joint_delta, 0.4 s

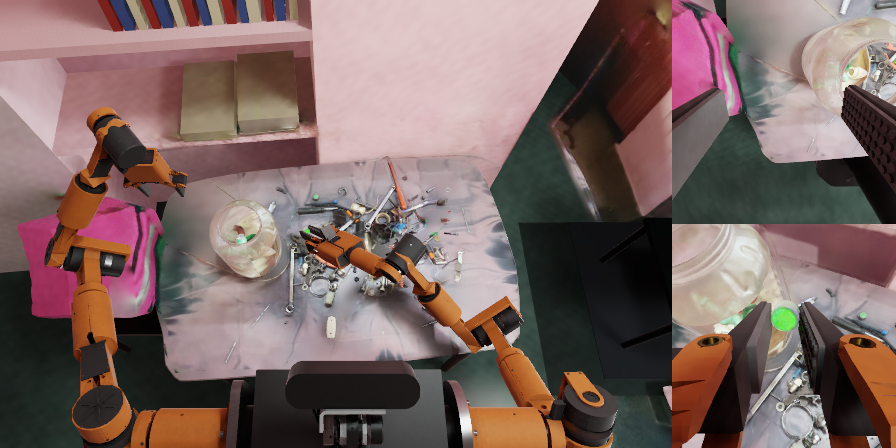R joints 140 -93 -129 -96 29 81 18, 494 88 307, 56 56 -61, 63 -76 -13, 18. L joints -155 -65 125 -100 -60 130 -49, 526 415 464, 13 0 -99, 0 -100 -1, 70. Camera -29 22 1453, 43 0 -90, 0 -100 0

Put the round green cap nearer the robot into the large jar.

R609417347650460286586496 L502497504499502499499502
